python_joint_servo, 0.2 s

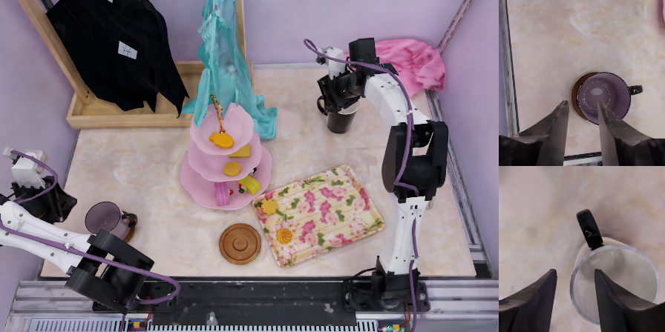R joints 6 120 103 -39 -18 -24, 505 -216 115, 50 37 -79, 58 -81 -1, 39. L joints 68 62 61 -73 52 64, 175 432 206, 79 -13 -60, -11 -99 8, 29. Camera -180 -23 954, 50 4 -86, 1 -100 -5
right.servo_j([0.102, 2.088, 1.798, -0.681, -0.313, -0.425])
right.gripper.move(0.039)
left.servo_j([1.183, 1.089, 1.067, -1.268, 0.899, 1.113])
left.gripper.move(0.029)

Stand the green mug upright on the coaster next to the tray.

right.servo_j([0.102, 2.057, 1.705, -0.601, -0.312, -0.427])
left.gripper.move(0.030)
